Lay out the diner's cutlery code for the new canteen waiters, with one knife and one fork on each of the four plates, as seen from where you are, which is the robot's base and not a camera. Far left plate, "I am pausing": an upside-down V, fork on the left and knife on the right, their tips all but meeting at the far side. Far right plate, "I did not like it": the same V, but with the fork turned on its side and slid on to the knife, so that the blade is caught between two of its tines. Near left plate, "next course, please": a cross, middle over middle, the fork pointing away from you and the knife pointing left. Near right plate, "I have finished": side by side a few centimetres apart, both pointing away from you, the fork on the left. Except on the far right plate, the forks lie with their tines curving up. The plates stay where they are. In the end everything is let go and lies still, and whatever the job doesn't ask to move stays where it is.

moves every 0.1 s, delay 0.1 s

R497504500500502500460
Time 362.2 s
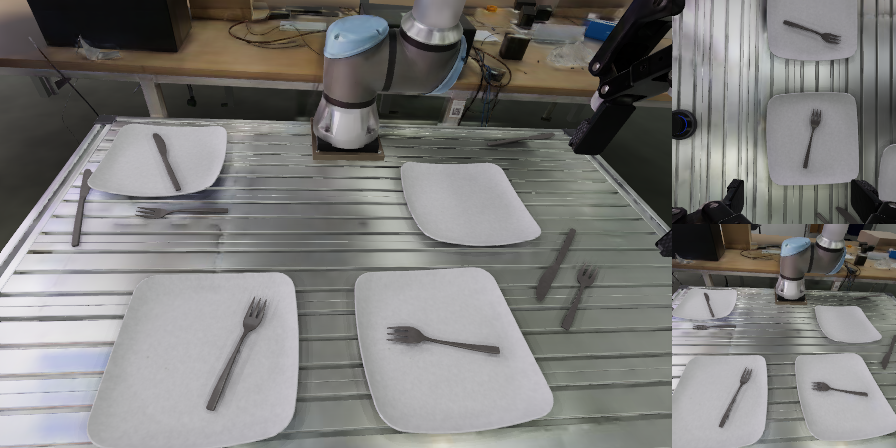C545 R549540295495600501493498600087

R493509500500505500460
R476520500500518500460
R461528500499528499460
R441539501499543499467
R431544501499550499477
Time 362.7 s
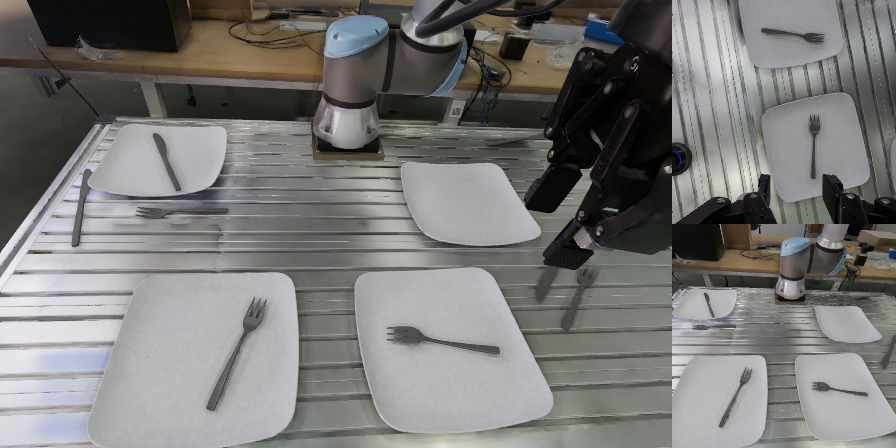C545 R539549295496600503518498598042

R423552501499556499486
R422555500498556499500
R422560500498556499500
R422562500498557499500
R424562501499555500500
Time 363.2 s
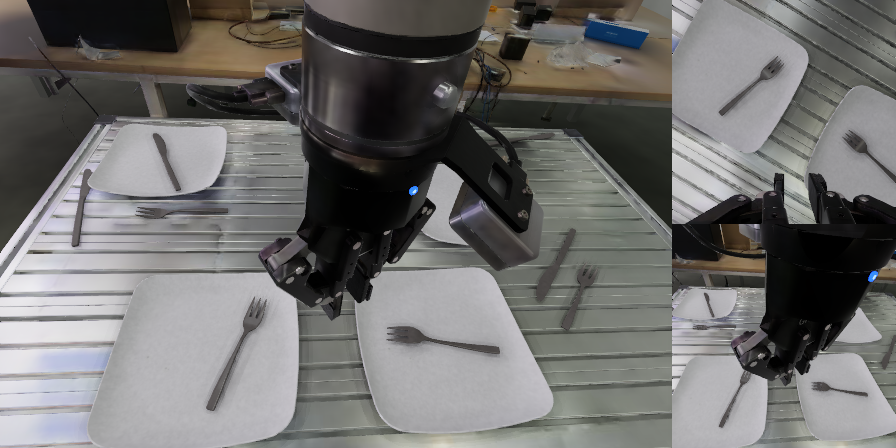C545 R504574295500600502588499548024

R426561501499554500500
R440557501499543500500
R453553501499534500500
R475545500500518500500
R487539500500510500500
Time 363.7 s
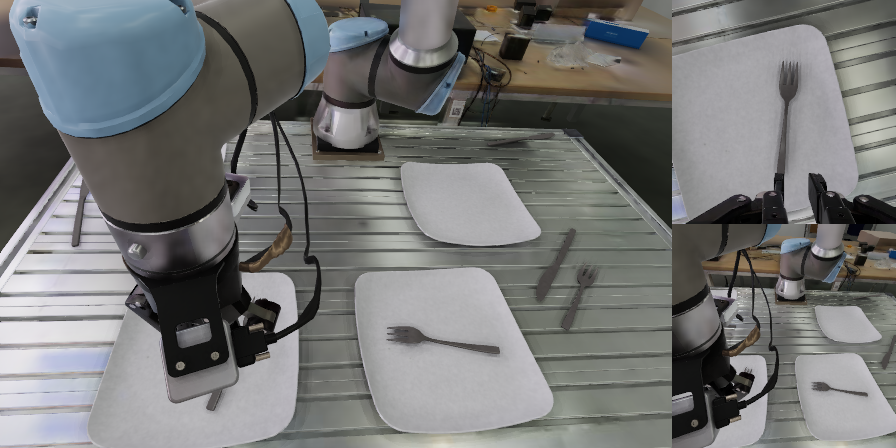C545 R476600295500600500598500479024

R497527500
R498519500
R500509500
R500504500
hold
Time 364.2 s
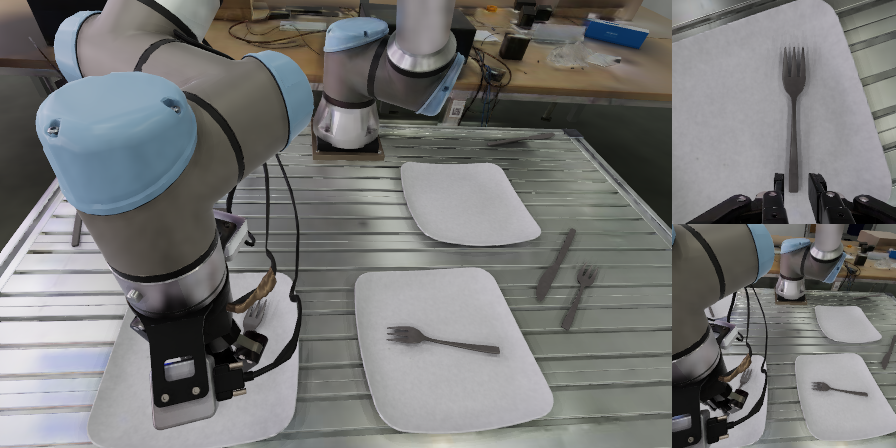C545 R474610295500600500597500474024

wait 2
R501504503
R502508506
R503514511
R503517513
R503518512
R502518508
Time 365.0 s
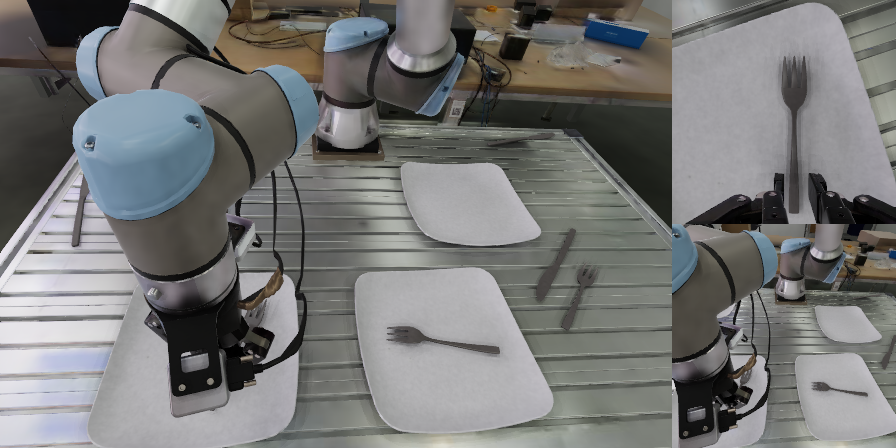C545 R475615299500600500597500474024

R500514504
R500511502
R500506501
R500504500
R500502500
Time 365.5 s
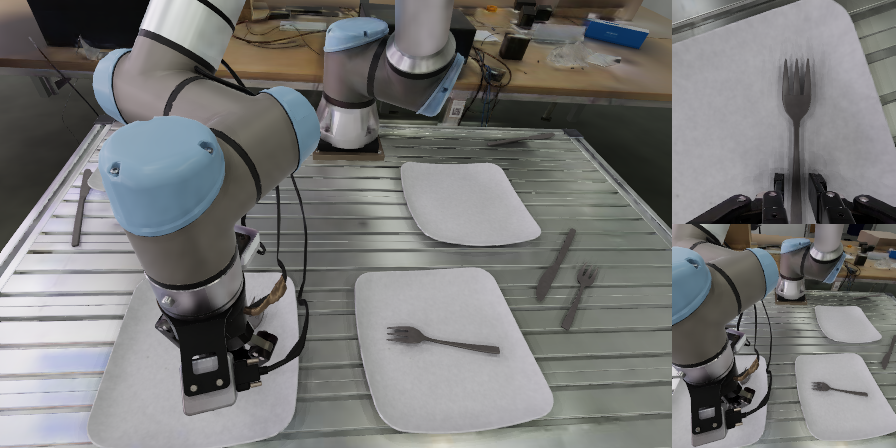C545 R476620300500600500597500474024

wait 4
R500501500
hold
R500502500
hold
hold
R500501500
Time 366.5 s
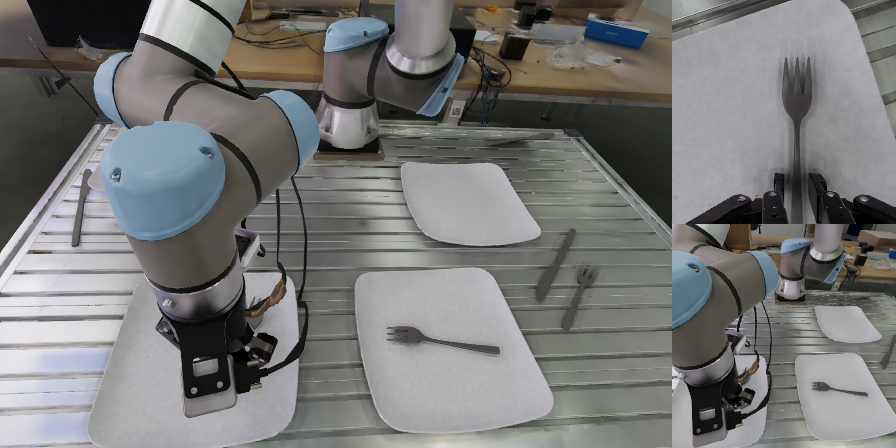C545 R476621300500600500597500474024

hold
R500502500
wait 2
R500501500
hold
R500501500
R500500500
hold
R500499500
R500498500
R500497500
R499496500
R499496499
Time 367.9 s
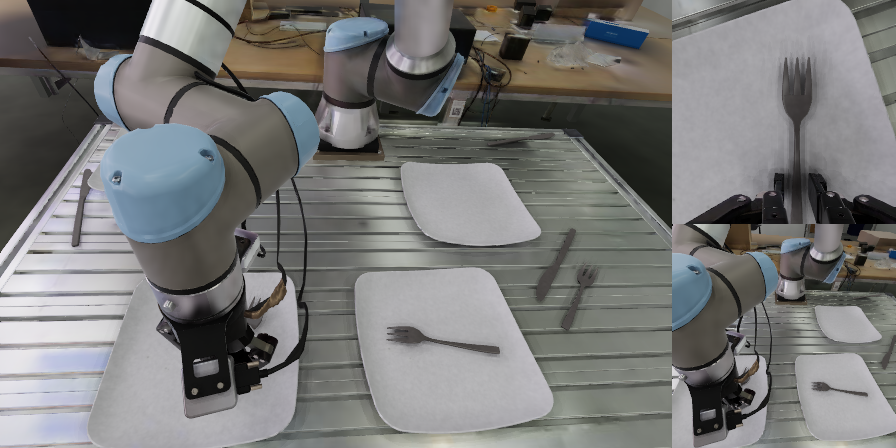C545 R476621300500600500597500474024

R499497499
R499498499
R499498499
R500499499
R500500499
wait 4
R500501500500500500476
R500501500500500500476
R500501500500500500477
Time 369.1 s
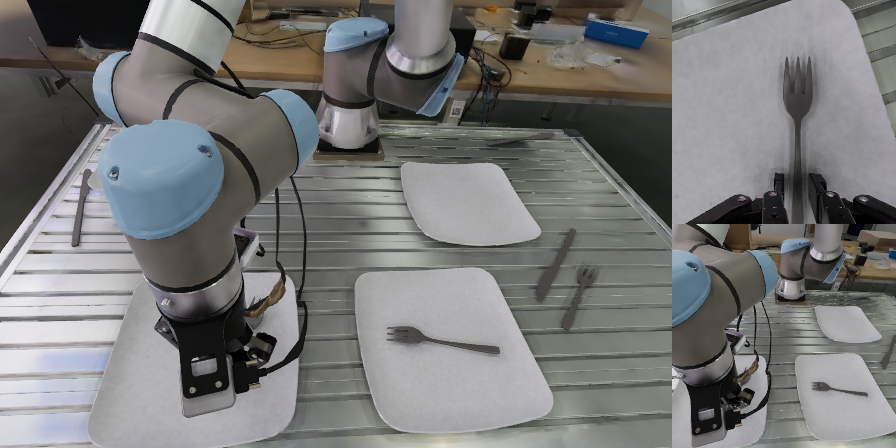C545 R475620300500600500597500474016

R500501501500500500492
R500501501500500500493
R501501501500500500493
R501494501500500500493
R501487501
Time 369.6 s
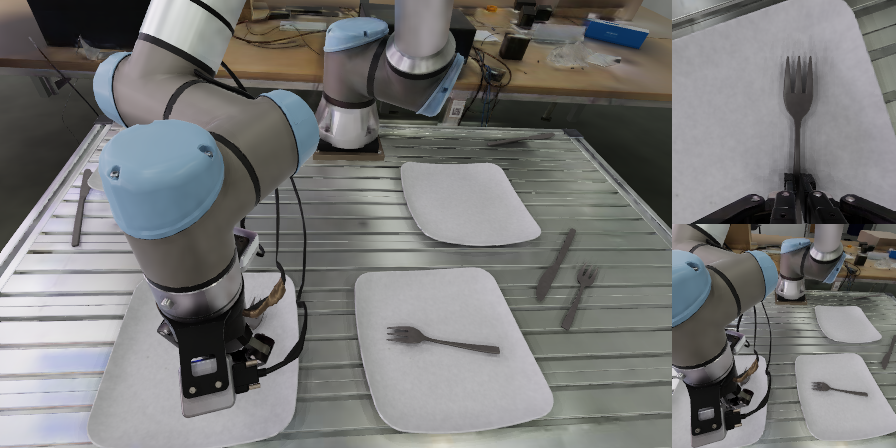C545 R475620300500600500597500474008

R502475502500501500493
R503468502500503500493
R517470511500512500493
R529477519500520500493
R546488534500533500493
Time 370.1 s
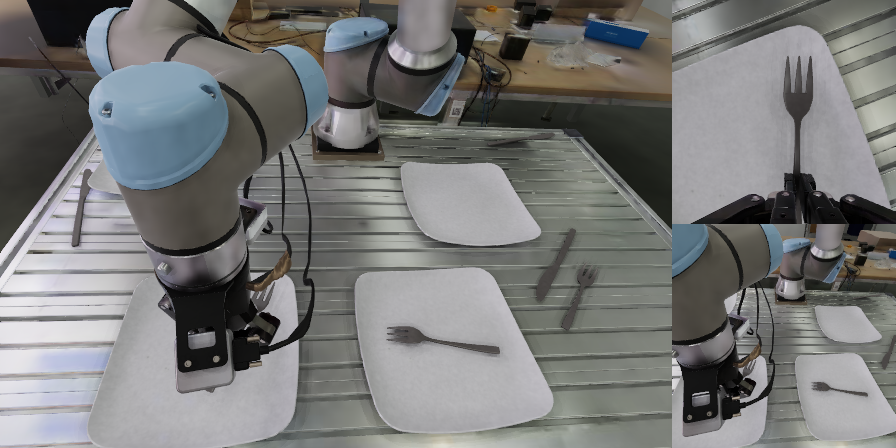C545 R479610303500600500594500465008

R553495542500540500493
R559499550500545501493
R558499552500545501493
R557498555500545500493
R555499557499546500493
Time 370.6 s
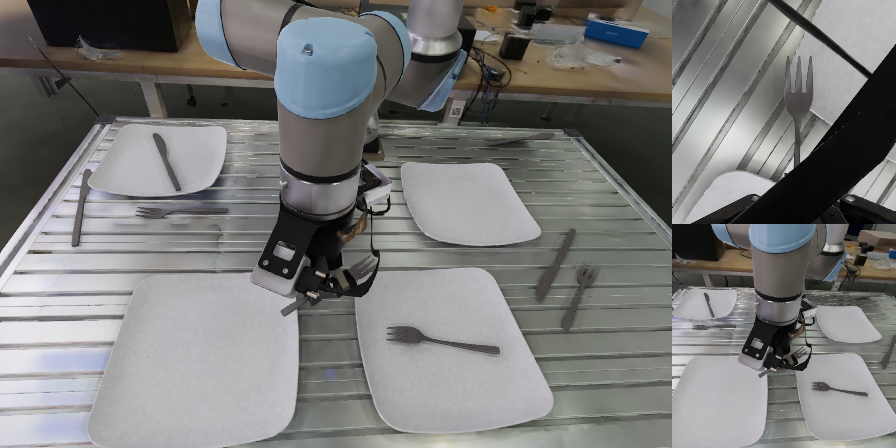C545 R504608324500600500553500415007

R553499559499546500493
R551499560500546501493
R549499562500545500493
R547499563500546500493
R546500564500546500493
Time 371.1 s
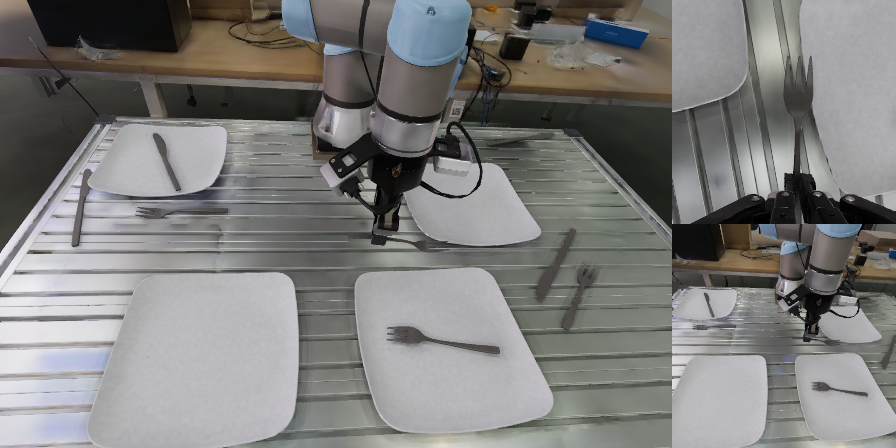C545 R528608352500600500481500402007

R547500564500546500493
R550500562500545500493
R553500559500546500493
R557500550500544500493
R538500531500529500493
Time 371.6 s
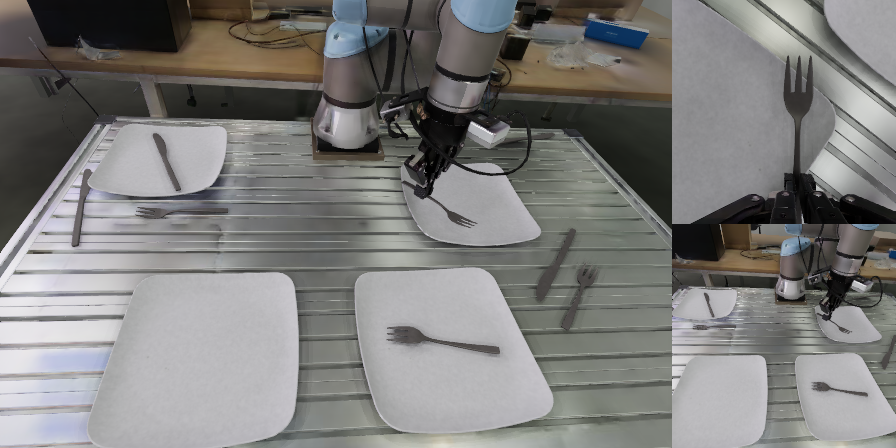C545 R551608380500600500420500440007

R539500526500527500493
R525500516500518500493
R534502521500523500493
R533505519500522500493
R530507517500520500493
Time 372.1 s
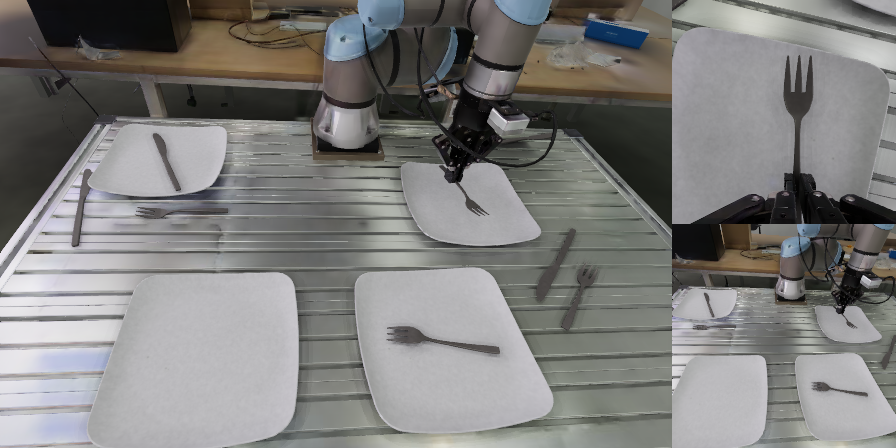C545 R567609391500600500403500476007

R517507510500511501493
R504503502500503500493
R502501501
hold
hold
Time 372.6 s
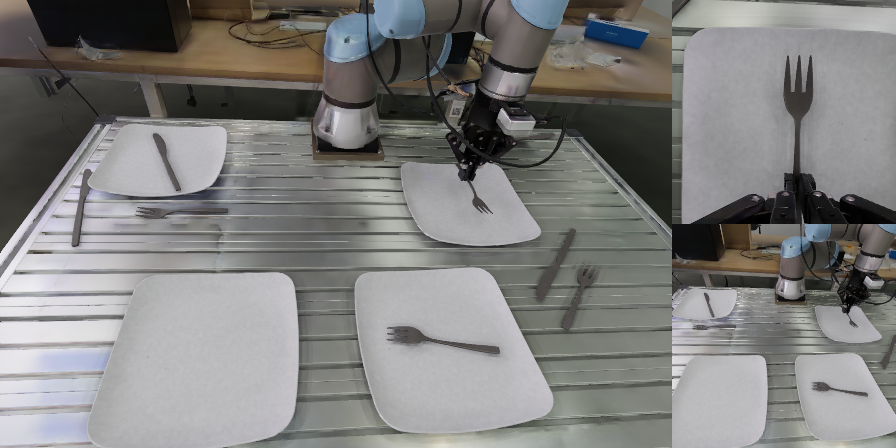C545 R573610395500600500400500490008

hold
R500505501
R499510501
R499517501
R499520501
R499520501
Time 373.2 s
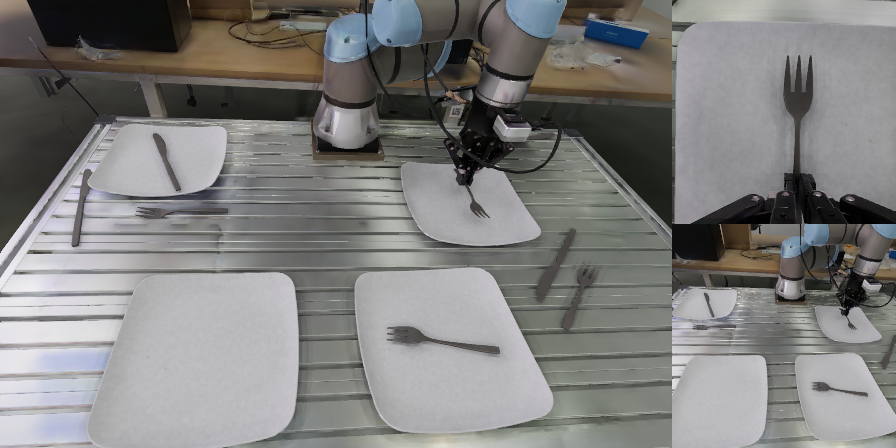C545 R573614395500600500400500490008

R499516501
R500510500
R500505500
R500502500
hold
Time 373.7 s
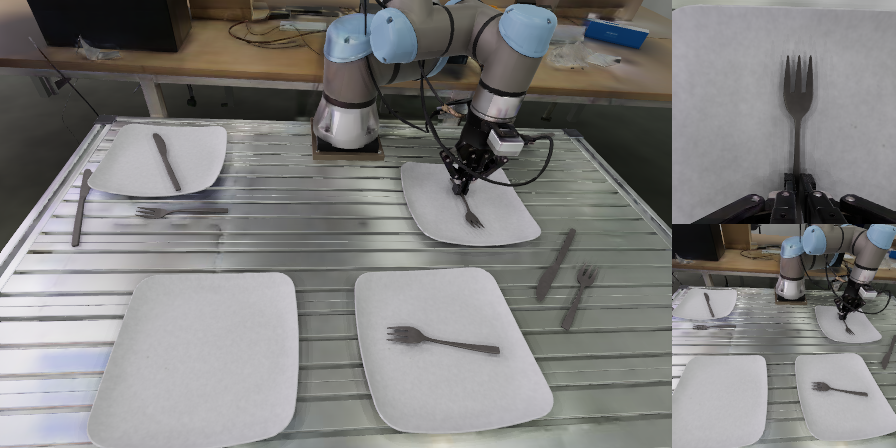C545 R573620395500600500400500490008

hold
hold
hold
R500500500500500500515
R500500500500500500515
R500500500500500500515
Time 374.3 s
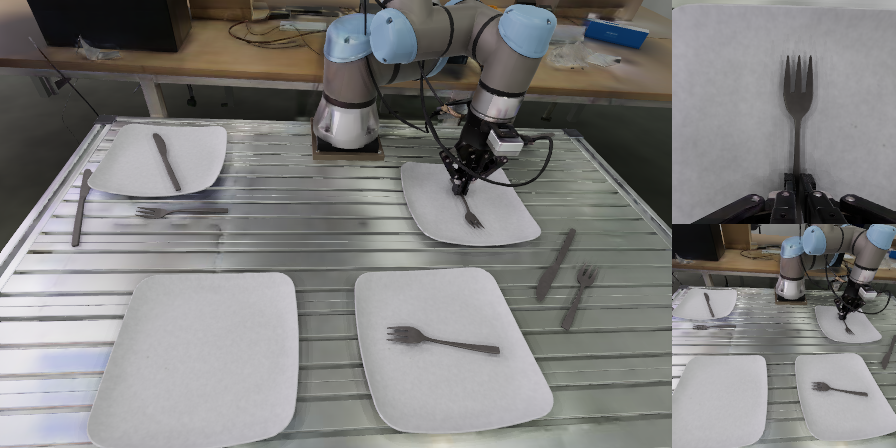C545 R573620395500600500400500490012

R500500500500500500506
hold
hold
R500494500
R500488500
R501477500499499500500
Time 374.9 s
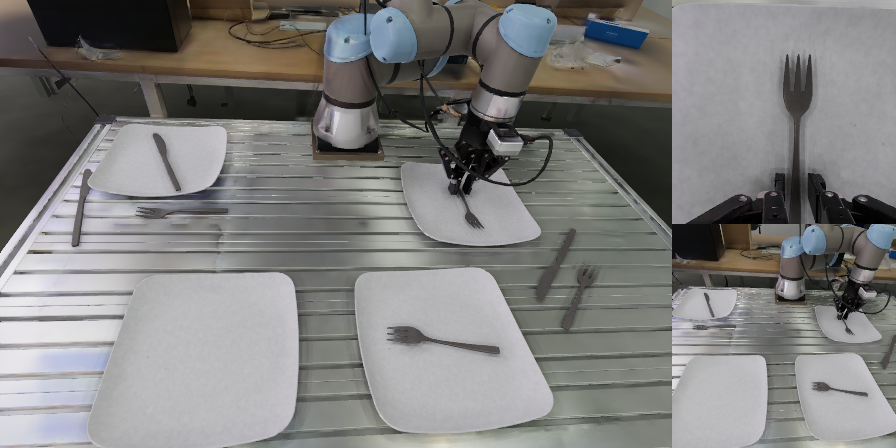C545 R573619395500600501400500490022

R502471501499498500500
R510472511499488500500
R518477520500478500500
R530488536500463500500
R537494544500454500500
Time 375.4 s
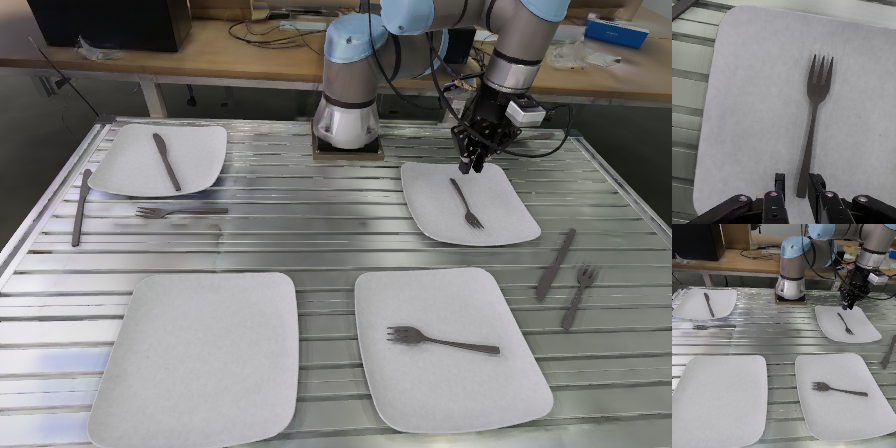C545 R577608401500600500404500471022

R542500552500447500500
R544499552500446500500
R544500553500446500500
R545499553500445500500
R544500553500446500500
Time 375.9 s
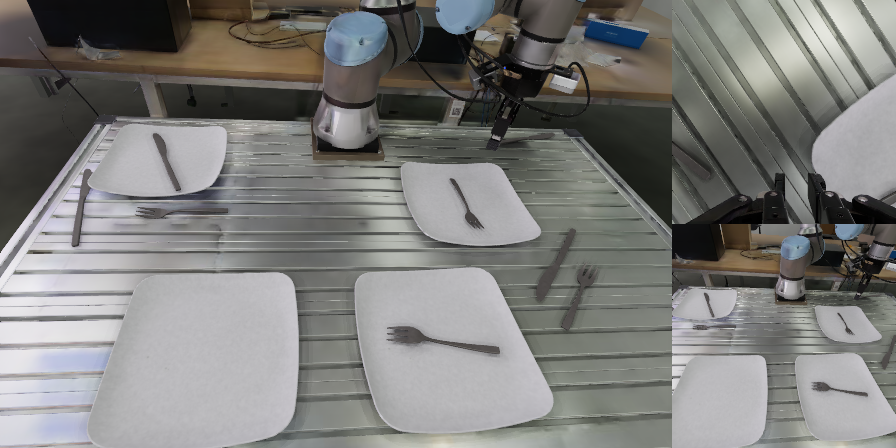C545 R596608424500600501457500410022

R544500552500446500500
R537504544499455500500
R531507537499462500500
R518509522500478500500
R511508513500487500500
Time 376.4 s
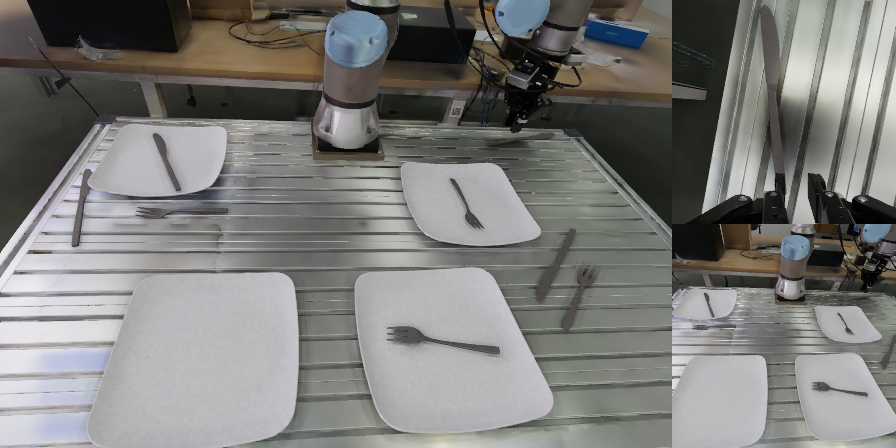C545 R613610445500600500528500404022

R504505503500496500500
R502502502
hold
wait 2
R505503502
R509507505500501500500
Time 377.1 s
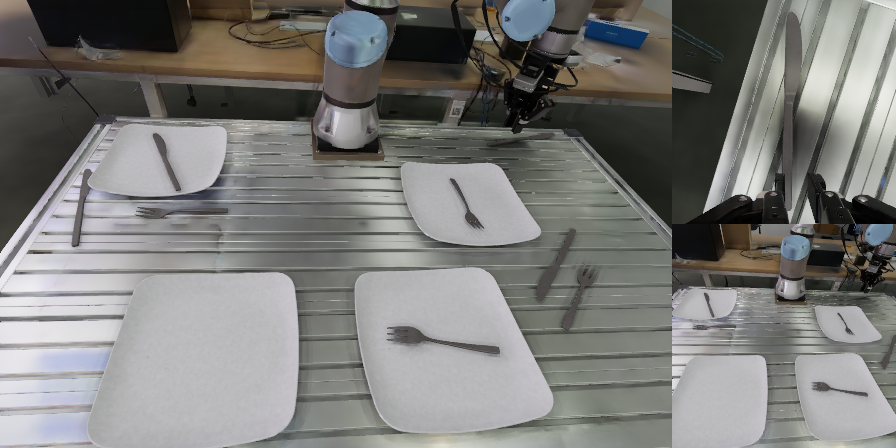C545 R615612447499600500536500407022

R515513509500502499500
R518517511500503499500
R515518510
R510518507
R504514503
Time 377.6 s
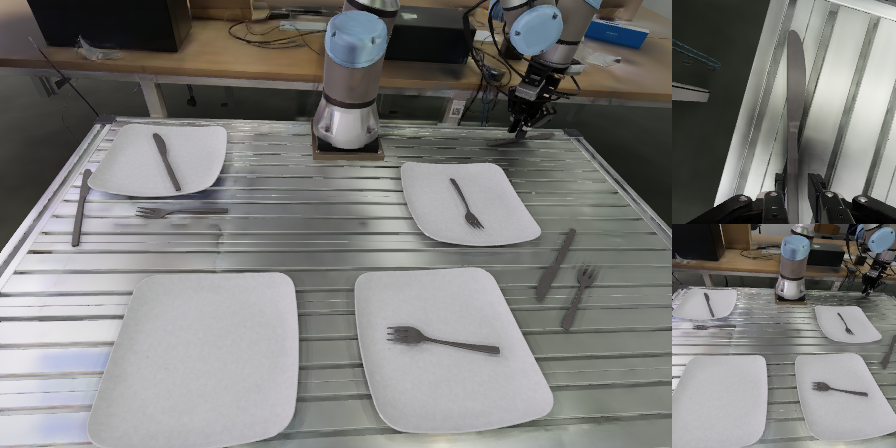C545 R621618450500600500533500406022

R502511501
R501505501
R500504501
hold
hold
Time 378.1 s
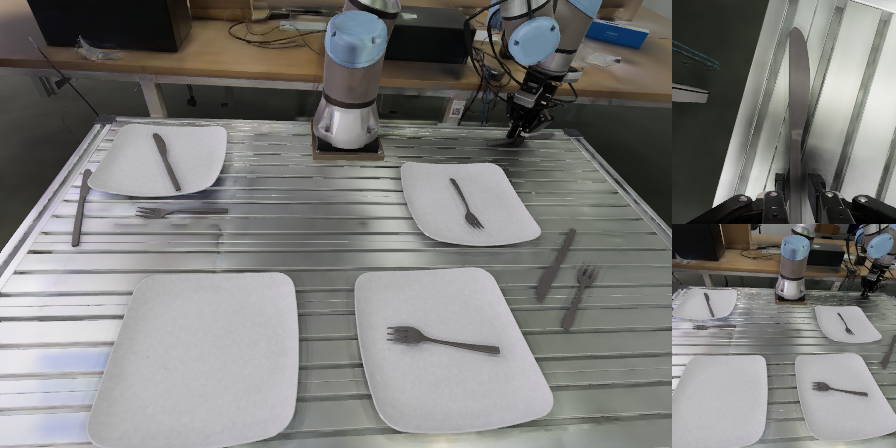C545 R622622451500600500533500406022

hold
hold
R500500500500500500478
R500500500500500500478
R500500500500500500478
